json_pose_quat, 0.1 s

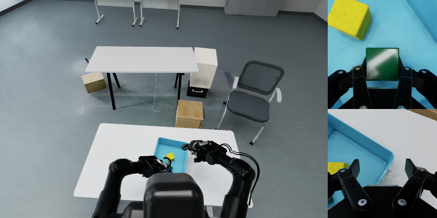R 533 -164 159, 53 22 -82, 39 -92 0, 76. L 395 -28 36, 30 -30 -91, -70 -71 0, 48. Camera -45 20 1207, 65 0 -76, 3 -100 3
{"right": {"position": [0.533, -0.164, 0.159], "rotation": [0.061, -0.935, -0.187, -0.296], "gripper": 0.076}, "left": {"position": [0.395, -0.028, 0.036], "rotation": [0.081, 0.903, -0.372, 0.200], "gripper": 0.048}}

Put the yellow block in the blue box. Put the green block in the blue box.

{"left": {"position": [0.396, -0.028, 0.036], "gripper": 0.076}}
